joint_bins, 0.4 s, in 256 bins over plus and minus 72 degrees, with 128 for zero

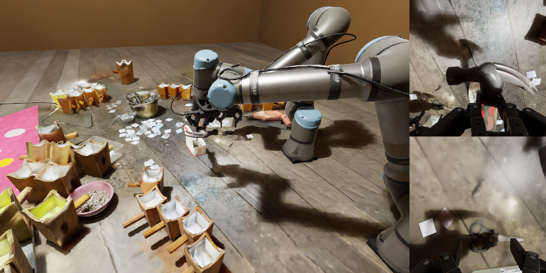R joints -110 -88 -135 -47 89 -96, 299 -534 67, 0 0 -100, 97 -25 0, 77. L joints -122 -119 -72 -70 76 -126, 520 -271 232, 1 -26 -96, 100 5 0, 28. Camera 686 498 681, -20 -82 -53, -97 23 0

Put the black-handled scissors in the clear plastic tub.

128 118 123 144 128 128 226 128 128 128 128 128 128 0
